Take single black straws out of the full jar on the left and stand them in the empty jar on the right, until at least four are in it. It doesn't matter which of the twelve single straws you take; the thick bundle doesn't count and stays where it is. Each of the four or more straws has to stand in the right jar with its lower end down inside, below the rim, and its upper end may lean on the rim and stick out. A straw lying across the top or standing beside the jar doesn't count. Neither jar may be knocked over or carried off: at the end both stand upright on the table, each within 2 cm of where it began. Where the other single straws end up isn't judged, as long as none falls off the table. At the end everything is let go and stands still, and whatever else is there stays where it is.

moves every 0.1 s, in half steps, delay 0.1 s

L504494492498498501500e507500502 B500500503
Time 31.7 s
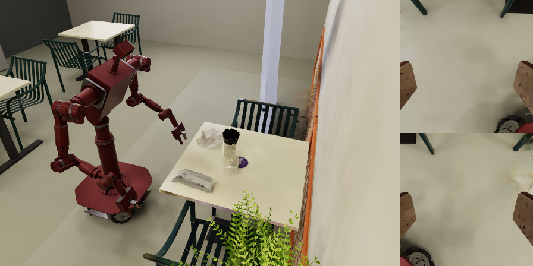C534 R401874572539591486465501406074e305791602 L470873762540590484467498406074e378791803 E500544

R503498501 L513474472493496505500e525502506
R505498502 L515450441485496512500e548502508
L510432420481496518500e566500512
L494418407481500524500e581498511
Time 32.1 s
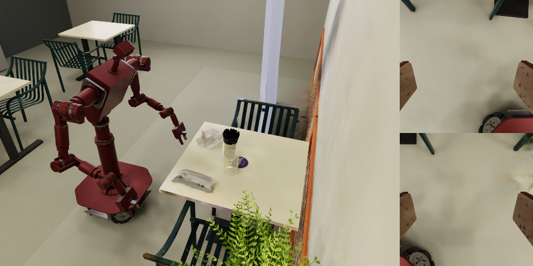C534 R401874572539591486465501406074e306791602 L471866752534591477470487405074e385791804 E500544

L469412409485506529500e589492513
L446412422493510532500e592486514
L428422447501516533500e589482511
L421432475508518529500e579480512
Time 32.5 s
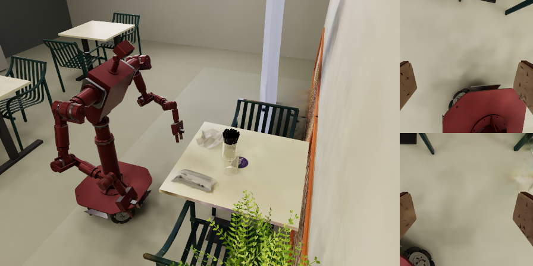C534 R401874572539591486465501406074e306791602 L463850734513594468471472408074e401790805 E500544

L425444497513516523500e564478513
L440458511512516517500e550482510
L469476513508510510500e528488507
L493492509e510496505
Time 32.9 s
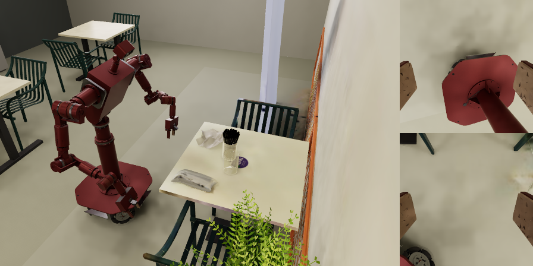C534 R401874572539591486465501406074e306791602 L446838731491596474464473411074e415786807 E500544

L502498506
L501498504
L501500504
L504500505
L504498505
L503498503
L503500503
L502500506
L501498504
L503500503
L504500505
L502498506
L501498504
L512494509502496499500e508496504
L536476523506490498500e529486511
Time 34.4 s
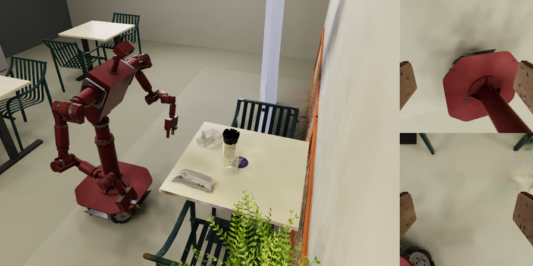C534 R401874572539591486465501406074e306791602 L445837731488596476464473411074e418784807 E500544

L564452543509482497500e558470520
L591426563513476495500e580452529
L609398580516470492500e598434535
L612372594518464491500e601416540
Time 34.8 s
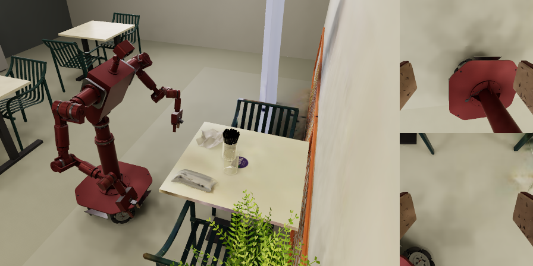C534 R401874572539591486465501406074e306791602 L457828739491598482474480405074e428779810 E500544

L606350606519458489500e598398548
L598332614518454485500e587384554
L575324622516452486500e570380558
L553324623514452485500e549380559
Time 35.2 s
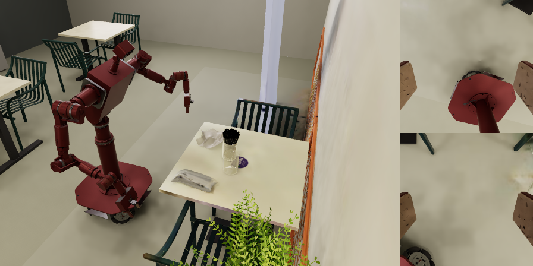C534 R401874572539591486465501406074e306791602 L480792764503600496509496400074e449755821 E500544

L531332621513452483500e528386560
L511346613510454481500e512396557
L495368604507462483500e498412554
L487396588503468486500e489434546
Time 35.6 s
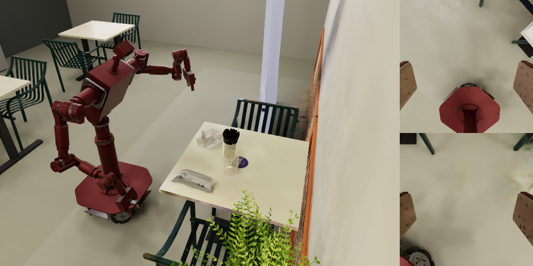C534 R401874572539591486465501406074e306791602 L485758789513599508543501410074e456732833 E500544

L486426567503474490500e487452534
L490460538502486493500e490474520
L497484516501494496500e495492510
L498498507
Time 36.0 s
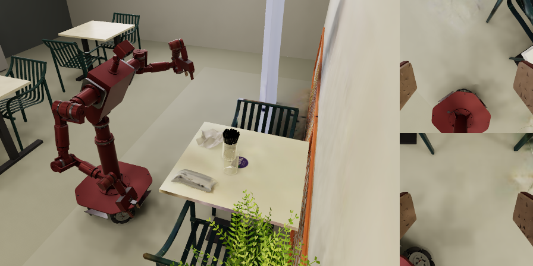C534 R401874572539591486465501406074e306791602 L483744800518598512555500417074e455723839 E500544

hold
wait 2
B505499494
B510497489
B514496484
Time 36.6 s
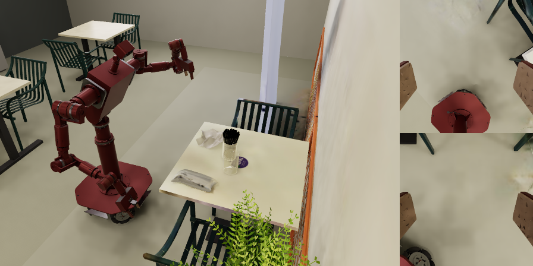C534 R401874572539591486465501406074e306791602 L483744800518598512556500417074e455723839 E500544

B517495483
B518494480
B518494480
B519495480
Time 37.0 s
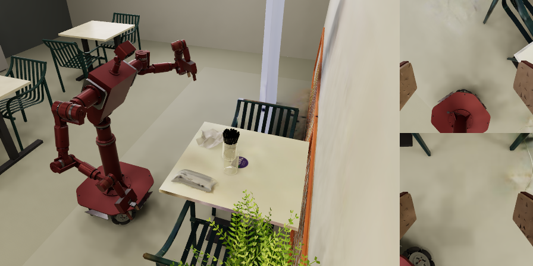C534 R401874567539591485462501407074e306791600 L489744793518598511554500416074e462723833 E500544

B519495480
B519495480
B519495480
B518494480
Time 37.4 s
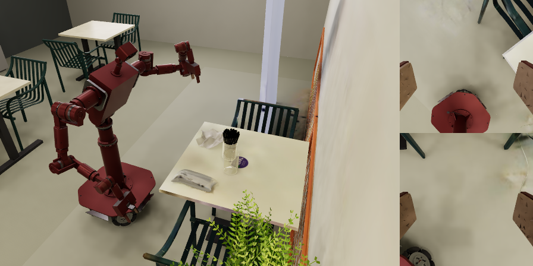C534 R399874562538591483459501409074e306791598 L496744784519598511550500414074e471723825 E500544

B518494480
B518494480
B518495481
B519495480
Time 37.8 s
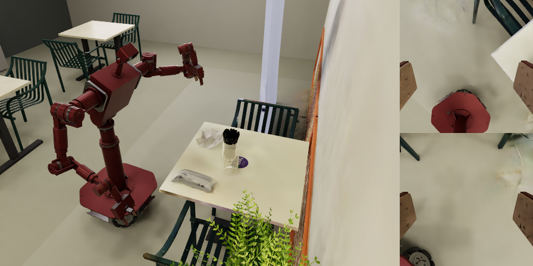C534 R398874556537591482455501411074e306791596 L503744774519598510547500412074e479723816 E500544

B519495480
B519495480
B519495480
B518495480
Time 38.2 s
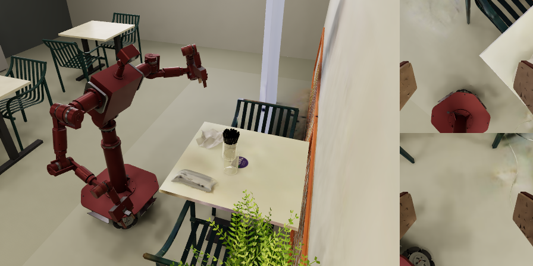C534 R396874550537591481452501412074e305791594 L510744765520598509544500410074e487723807 E500544

B518494481
B518494481
B519494480
B519495480
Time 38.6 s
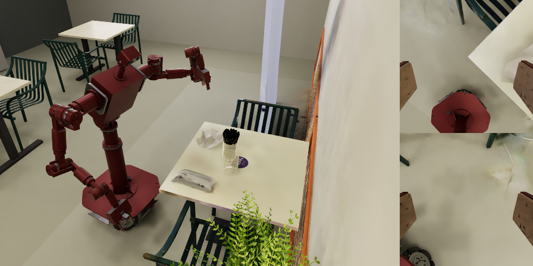C534 R394874545536591479449501414074e305791592 L515744755520598509540500408074e495723798 E500544

B519495480
B519495480
B518495480
B518495480
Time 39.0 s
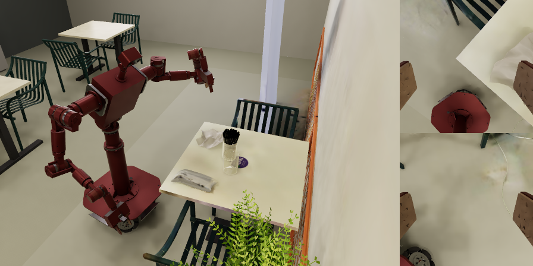C534 R392874540535591478446501416074e305791590 L521744746520598508537500407074e501723790 E500544

B518495480
B519495481
B519495481
B519495481
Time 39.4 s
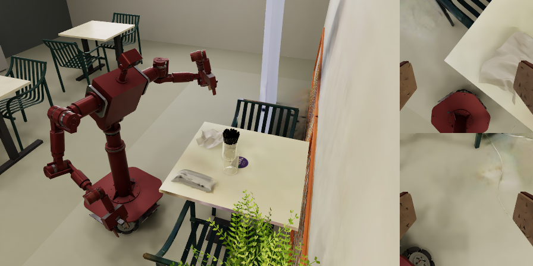C534 R389874534534591476442501418074e304791588 L526744734521598507533500406074e509723779 E500544

B519495480
B519495480
B518495480
B518494480
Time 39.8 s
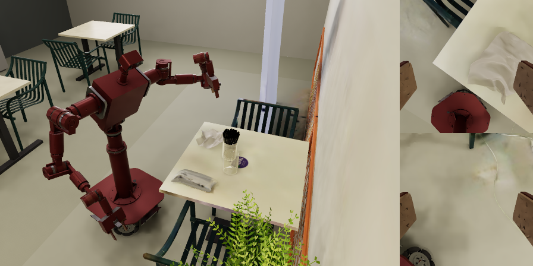C534 R387874529533591475439501421074e304791586 L531744724521598506530500404074e515723769 E500544

B518495480
B519495480
B519495480
B519495480
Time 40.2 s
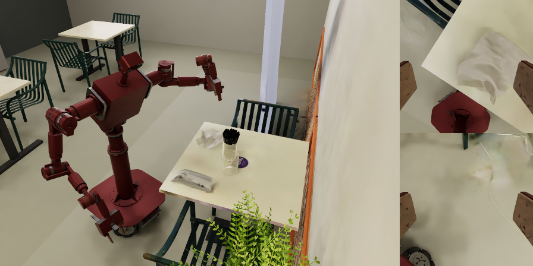C534 R384874525532591474436501423074e303791584 L535744714521598506526500404074e521723760 E500544

B519495480
B519495480
B519495481
B518495481
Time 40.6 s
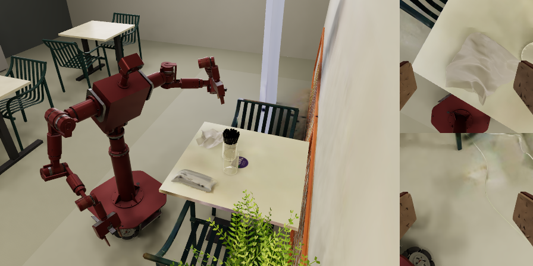C534 R381874519531591473433501426074e302791582 L540744702521598505522500402074e527723748 E500544

B518495480
B518495480
B519495480
B519495480
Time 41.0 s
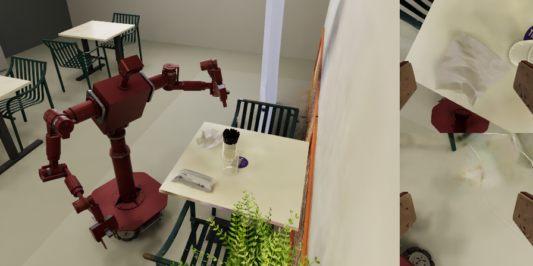C534 R378874515530591472431501428074e302791580 L543744692521598504519500402074e532723739 E500544

B519495480
B519495480
B519495480
B519495481
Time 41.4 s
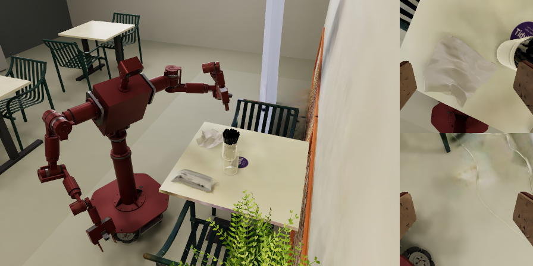C534 R374874509529591470428501431074e301791578 L546744680522598503515500401074e538723727 E500544

B519495481
B518495481
B518495480
B518495480
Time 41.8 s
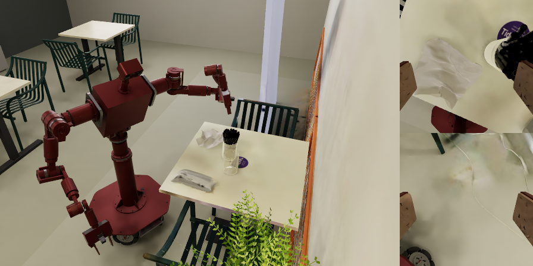C534 R370874505528591469425501434074e300791576 L549744668522598502511500401074e542723716 E500544

B519495480
B519495480
B519495480
B519495480
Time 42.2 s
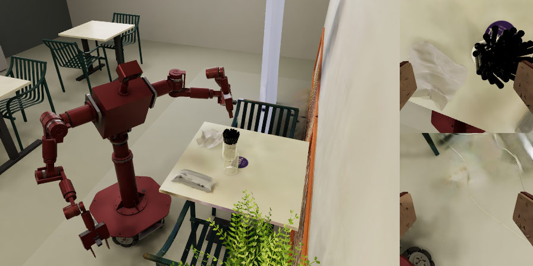C534 R366874500527591468423501437074e299791574 L551744657522598501507500400074e546723705 E500544

B518495480
B518496481
B518496481
B519496480
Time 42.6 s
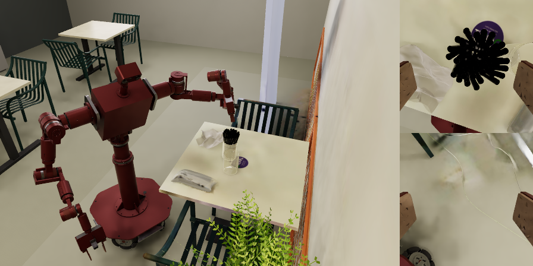C534 R362874496526591467420501440074e297791572 L553744645522598501503500400074e550723694 E500544

B514497486
B509498491
B505499496
hold
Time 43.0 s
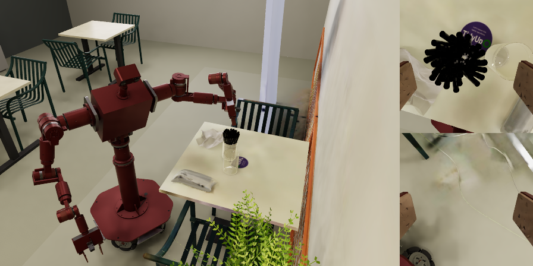C534 R359874493525591467419501442074e297791571 L554744637522598500501500400074e552723685 E500544

hold
E722524
E722524
E676509
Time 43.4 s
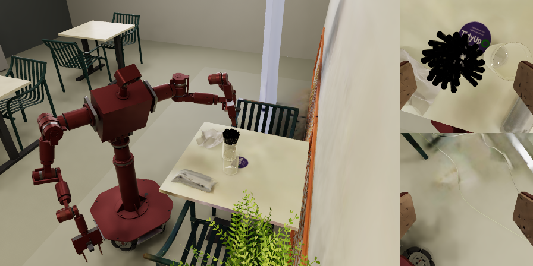C534 R359874493524591466418501442074e296791571 L554744636522598500500500400074e553723684 E513547

E606501
E534500
hold
hold
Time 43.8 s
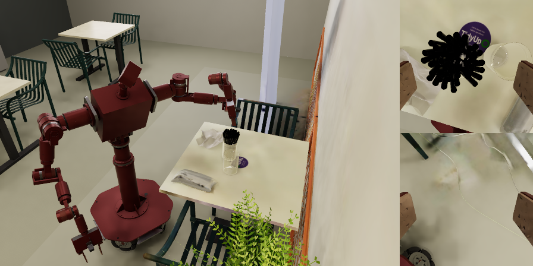C534 R359874493524591466418501442074e296791571 L554744636522598500500500400074e553723684 E544549

hold
L500500498500500500460
L500500498500500500460
L500500500500500500470
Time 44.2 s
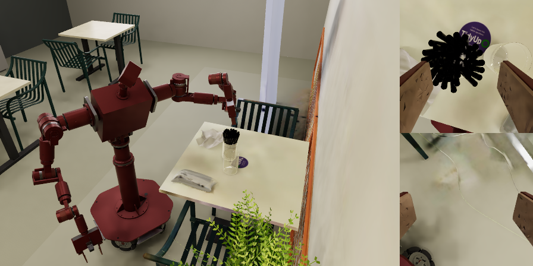C534 R359874493524591466418501442074e296791571 L554744636522598500500500400041e553723684 E544549

L500500500500500500484
hold
hold
hold
